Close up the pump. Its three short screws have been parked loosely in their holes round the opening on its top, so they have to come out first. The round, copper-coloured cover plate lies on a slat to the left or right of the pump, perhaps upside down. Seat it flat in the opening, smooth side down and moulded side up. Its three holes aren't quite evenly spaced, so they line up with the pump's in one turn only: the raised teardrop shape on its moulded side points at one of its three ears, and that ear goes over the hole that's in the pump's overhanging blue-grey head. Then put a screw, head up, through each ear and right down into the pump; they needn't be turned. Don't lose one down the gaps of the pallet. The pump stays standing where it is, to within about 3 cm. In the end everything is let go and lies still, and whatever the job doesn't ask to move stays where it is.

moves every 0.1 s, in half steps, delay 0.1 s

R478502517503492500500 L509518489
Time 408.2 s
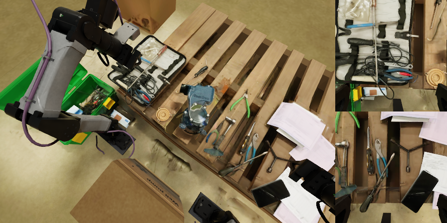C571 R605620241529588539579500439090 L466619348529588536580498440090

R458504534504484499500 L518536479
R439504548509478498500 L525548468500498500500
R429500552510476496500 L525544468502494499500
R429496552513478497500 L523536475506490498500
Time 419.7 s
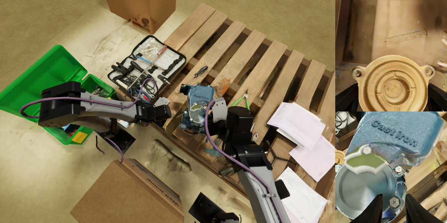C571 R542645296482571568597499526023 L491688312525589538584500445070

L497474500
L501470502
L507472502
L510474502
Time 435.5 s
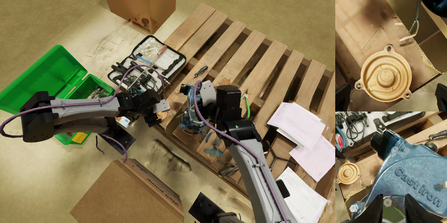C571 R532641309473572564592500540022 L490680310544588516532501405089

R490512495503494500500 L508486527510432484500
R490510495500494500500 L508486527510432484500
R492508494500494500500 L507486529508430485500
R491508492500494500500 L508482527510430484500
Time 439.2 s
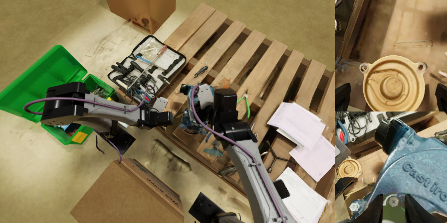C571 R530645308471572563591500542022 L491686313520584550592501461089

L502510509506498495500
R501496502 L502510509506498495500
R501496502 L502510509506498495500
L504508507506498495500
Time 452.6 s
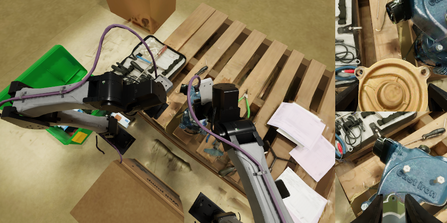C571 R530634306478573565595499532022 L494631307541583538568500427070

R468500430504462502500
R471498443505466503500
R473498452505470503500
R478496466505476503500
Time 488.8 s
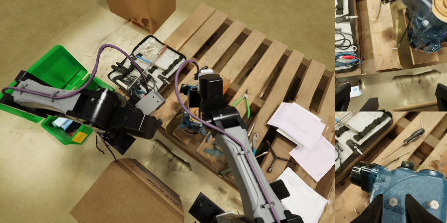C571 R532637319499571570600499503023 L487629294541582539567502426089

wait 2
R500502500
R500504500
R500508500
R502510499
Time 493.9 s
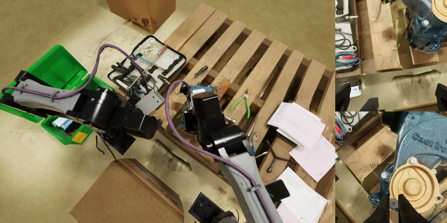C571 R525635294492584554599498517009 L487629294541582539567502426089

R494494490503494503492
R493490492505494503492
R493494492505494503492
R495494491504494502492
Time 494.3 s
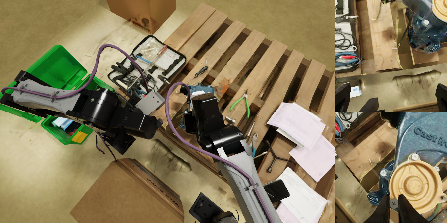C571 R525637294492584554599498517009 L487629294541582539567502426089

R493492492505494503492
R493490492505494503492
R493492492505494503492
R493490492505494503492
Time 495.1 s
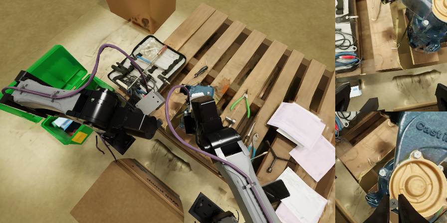C571 R525640294492584554599498517009 L487629294541582539567502426089

R494486490503494503492
R494486490503494503492
R495486491503494503492
R495484491503494503492
R495484491503494503492
R495486491503494503492
R495486491504494502492
R495486491504494502492
R495484491504494502492
R495486491501494502492
R495486491501494502492
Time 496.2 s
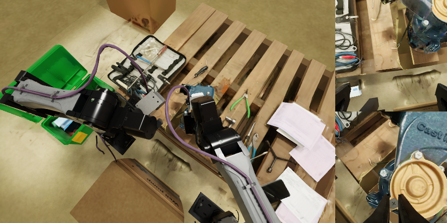C571 R525640294492583554598498517009 L487629294541582539567502426089

R495486491501494502492
R495486491501494502492
R495486491501494502492
R496486490
R498488491
R499490493
R499496496
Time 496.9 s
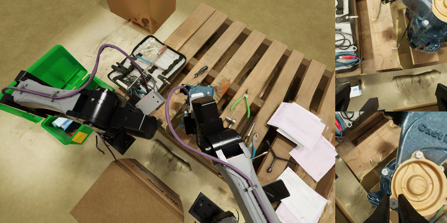C571 R525639293490583555598499519009 L487629294541582539567502426089

R499498496
R499498496
R499498496
R499498496
R499498496
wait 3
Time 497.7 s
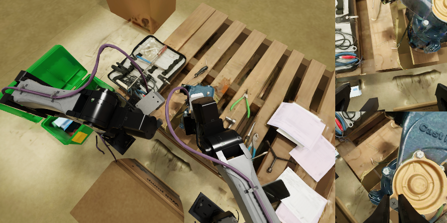C571 R524639293490583555598499520009 L487629294541582539567502426089

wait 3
R500504500
R500506500
R500508500
R500510500
R501510502
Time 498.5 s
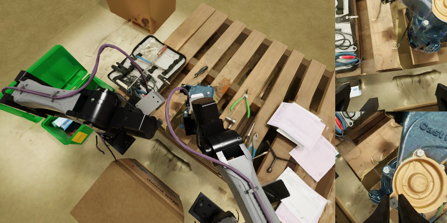C571 R525639292490583554598499520009 L487629294541582539567502426089

R500508503
R498506504
R498506507
R498508507
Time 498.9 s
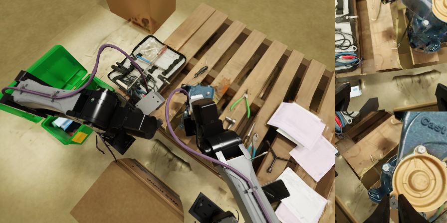C571 R525640292490584554598499520009 L487629294541582539567502426089

R498510507
R498510504
R500508503
R500510503
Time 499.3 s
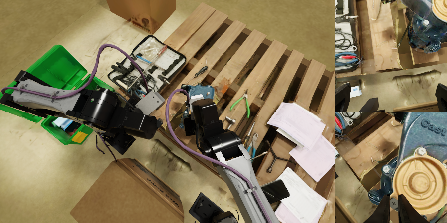C571 R525640292490583555598499520008 L487629294541582539567502426089

R500510503
R500508503
R498510501
R498510501
R500510503
R500508503
R500508503
R498508501
R500510503
R500508503
R500508503
R500506503
R498504504
R498502504
R498502504
R498502504
R498502504
R498502504
R498502504
R498502504
R498502504
R498502504
R498502504
R498502504
R498502504
R500502503
R500504503
hold
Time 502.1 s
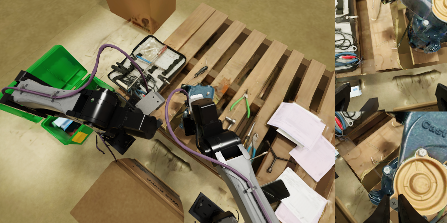C571 R524640292490583555598499520008 L487629294541582539567502426089

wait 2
R501502502
R504504502
R504506502
R505506503
R505506503
R505506503
R505506503
R505506503
R504506502
R501506502
R501506502
R501506502
R501506502
R501506502
R501506502
R503506500
R503506500
R503506500
R503502500
R503498500
R503496500
R503492500
R503492500
R503492500
R503492500
R503492500
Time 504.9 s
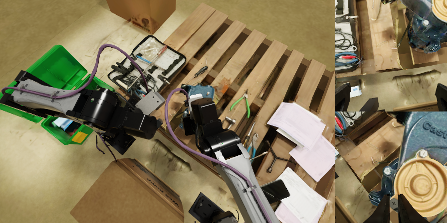C571 R524640293489583555598499521008 L487629294541582539567502426089

R503494500
R502494499
R502496499
R502496499
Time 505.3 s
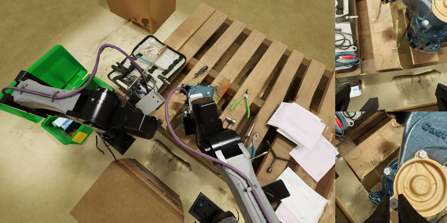C571 R524640293489583554598499521008 L487629294541582539567502426089

R502496499
R502496499
R502496499
R502496499
R502496499
R502496499
R502496499
R502496499
R502496499
R500496500
R500496500
R500496500
R500496500
R500496500
hold
R502496499
R503496500
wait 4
R500500500
R500502500
R500504500
R500506500
R500508500
R500510500
R500512500
R500514500
R499514498
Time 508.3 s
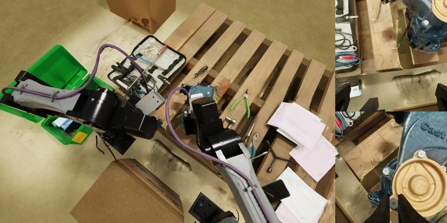C571 R524640293490583555598499520008 L487629294541582539567502426089

R499512498
R499512498
R499512498
R499512498
R499510498
R499512498
R499512498
R500512497
R500512497
R500512497
R499510498
R499510498
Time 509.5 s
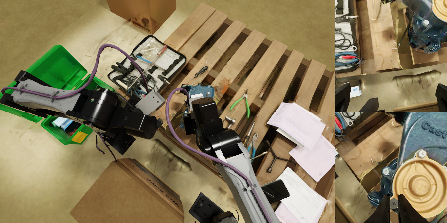C571 R524641293490583555598499520008 L487629294541582539567502426089

R499508498
R499506498
R499506498
R499506498
R499506498
R499506498
R499506498
R499506498
R499504498
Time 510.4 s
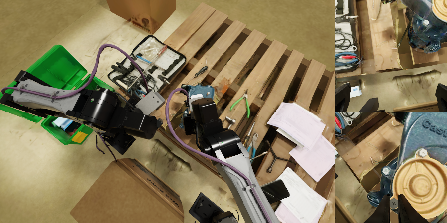C571 R525641293490583554598499520008 L487629294541582539567502426089

hold
hold
hold
hold
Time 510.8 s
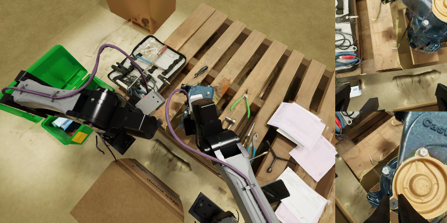C571 R525642293490583555598499520008 L487629294541582539567502426089

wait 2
R502502499
R502502496
R502504496
R502502496
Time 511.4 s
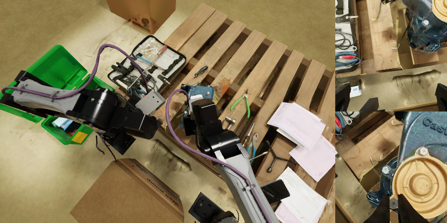C571 R525642293490583555598499520008 L487629294541582539567502426089

R502502496
hold
hold
hold
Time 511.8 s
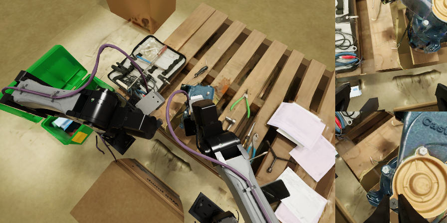C571 R525642292489583555598499520008 L487629294541582539567502426089

R500504497
R500506497
R500508497
R502508499
R500506500
R500506500
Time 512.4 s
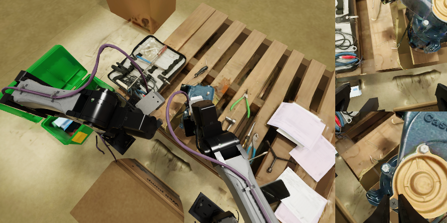C571 R525643292489583555598499520008 L487629294541582539567502426089

R500504500
hold
hold
hold
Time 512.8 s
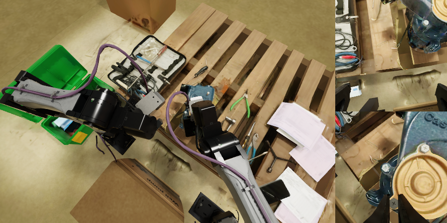C571 R525643292489583555598499521008 L487629294541582539567502426089

R500502500507500502492
R500502500513500502492
R500502500510500502515
R498502501506500500515
R501502502500500500513
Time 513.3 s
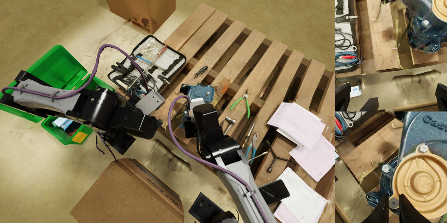C571 R525643292488580559598500520016 L487629294541582539567502426089

hold
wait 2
R498492501
R498482501
R498468501
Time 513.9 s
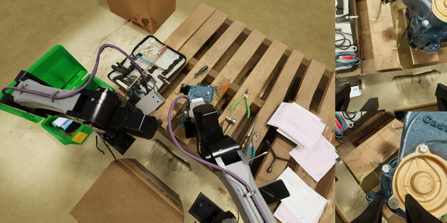C571 R525643292488580559598500520023 L487629294541582539567502426089

R500454503
R502448509
R505454509500500500500
R522468528502500499500
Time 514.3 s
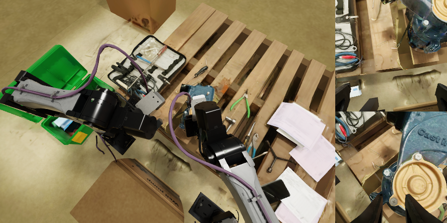C571 R525636292487578561598500521023 L487629294541582539567502426089

R539480551502502499500
R540492555502500499500
R541498562502498499500
R537496566506496500500
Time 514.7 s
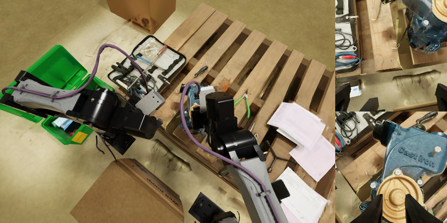C571 R531632299489577563598499518023 L487629294541582539567502426089

R542488578510496502500
R527490561508496501500
R527488564510494502500
R526488565510494502500
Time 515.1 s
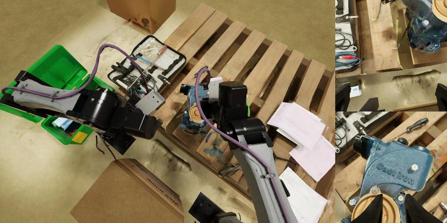C571 R538632307489576564599499517023 L487629294541582539567502426089

R528488568511496501500
R529494563510498502500
R522500552508496501500
R510502539507496502500
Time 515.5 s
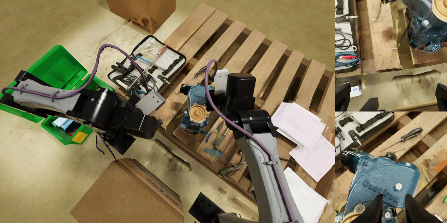C571 R543631315489573567598499518023 L487629294541582539567502426089

R504504529506496500500
R497506521
R497512518
R499518517
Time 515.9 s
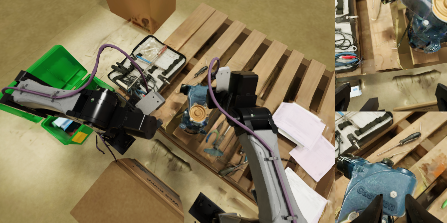C571 R544631317488572569598499518023 L487629294541582539567502426089

R499524514
R499528511
R499528511
R499526511
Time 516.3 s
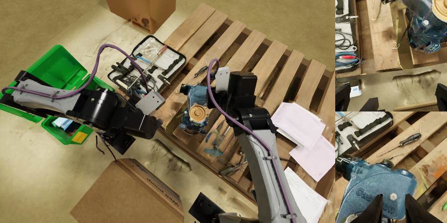C571 R544632318488571569598499519023 L487629294541582539567502426089

R499524511
R499524511
R499524511
R499520511
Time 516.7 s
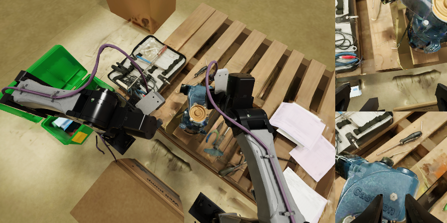C571 R544634318488571569598499519023 L487629294541582539567502426089

R501520510
R499518508
R499516508
R499510508
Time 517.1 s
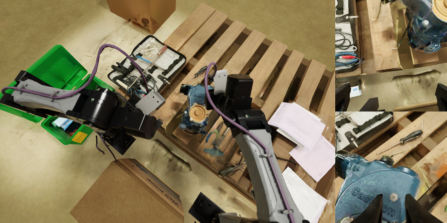C571 R544636318488572569598499519023 L487629294541582539567502426089

R499508508
R499510508
R499510508
R499510508
R499510508
R499510508
R499510508
R499510508
R499510508
R501510507
R501510507
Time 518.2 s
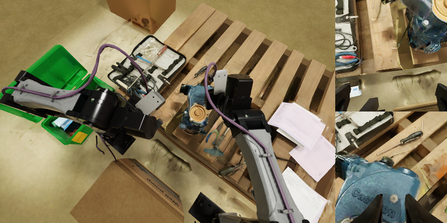C571 R544636318487571569598499519023 L487629294541582539567502426089

R501510504
R501506504
R503506503
R501506502
R501506502
R501506502
R501506502
R501506502
R501506502
R501506502
R501506502
R501508502
R501510502
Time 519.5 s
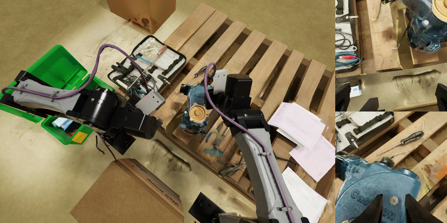C571 R544637319487571569598499520023 L487629294541582539567502426089

R501512502
R500514500
R500514500
R500512500
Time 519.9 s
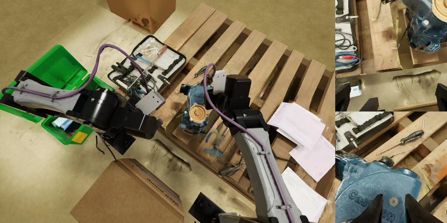C571 R544638319487571569598499519023 L487629294541582539567502426089

R500512500
R500512500
R500510500
R500506500
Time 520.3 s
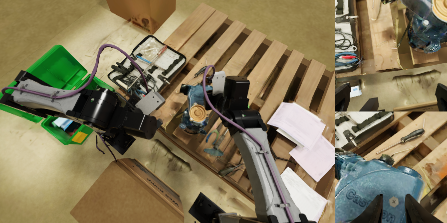C571 R544640319487571569598499519023 L487629294541582539567502426089

hold
hold
R500502500498500501492
R500502500498500501492
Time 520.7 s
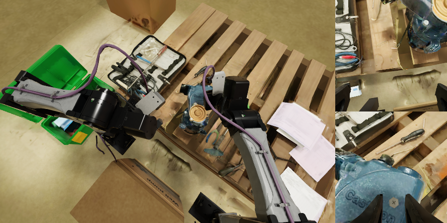C571 R544640319487571569598499519021 L487629294541582539567502426089

R500502500500500500487
R500500500500500500489
R500498500500500500492
R500498500500500500493
